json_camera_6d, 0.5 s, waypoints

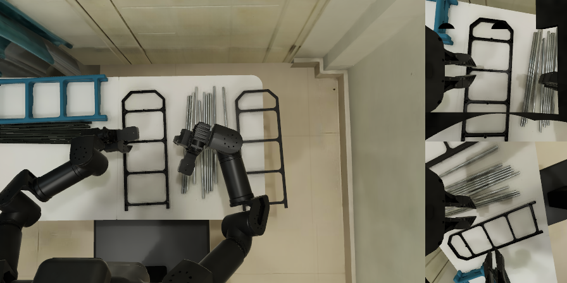R -117 7 1339, -27 8 96, -91 -35 -22, 24. L -342 4 1382, 13 5 99, 11 99 -6, 26. Camera 1434, 0 -9 -100
{"right": {"position": [-0.117, 0.007, 1.339], "rotation": [-0.320, 0.933, -0.165, -0.909, -0.352, -0.222], "gripper": 0.024}, "left": {"position": [-0.342, 0.004, 1.382], "rotation": [0.986, -0.113, -0.120, 0.107, 0.993, -0.059], "gripper": 0.026}}

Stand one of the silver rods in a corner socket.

{"right": {"position": [-0.107, 0.010, 1.393], "rotation": [-0.094, 0.992, -0.086, -0.994, -0.088, 0.066], "gripper": 0.018}, "left": {"position": [-0.418, 0.031, 1.316], "rotation": [0.724, -0.310, -0.616, 0.350, 0.935, -0.059], "gripper": 0.027}}
